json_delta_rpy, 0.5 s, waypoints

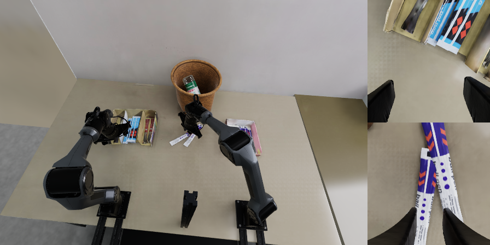R 373 1 67, 9 8 -99, -71 -69 -12, 25. L 255 327 147, 22 2 -97, 54 -83 11, 69. Camera -153 4 926, 56 2 -83, 8 -100 3

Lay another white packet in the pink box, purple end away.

{"right": {"position": {"x": -2.0, "y": 23.9, "z": -2.0}, "rotation": {"roll": 0.7, "pitch": 0.8, "yaw": -6.8}}, "left": {"position": {"x": 0.6, "y": 0.2, "z": 0.7}, "rotation": {"roll": 0.0, "pitch": 0.1, "yaw": 0.1}, "grip": 0.70}}
